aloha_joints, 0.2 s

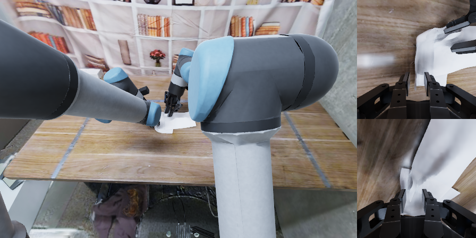R joints -171 -47 75 -105 -69 65, 634 78 45, -27 32 -91, -85 -53 7, 27. L joints -196 -64 114 -149 -111 -22, 561 143 38, 4 -38 -92, 8 -92 38, 24. Camera 46 12 627, 68 2 -73, 2 -100 -1
[-3.415, -1.115, 1.996, -2.602, -1.930, -0.383, 0.28, -2.981, -0.814, 1.315, -1.837, -1.201, 1.143, 0.32]

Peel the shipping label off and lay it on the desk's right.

[-3.417, -1.101, 2.001, -2.614, -1.929, -0.388, 0.28, -2.979, -0.810, 1.324, -1.846, -1.202, 1.145, 0.32]
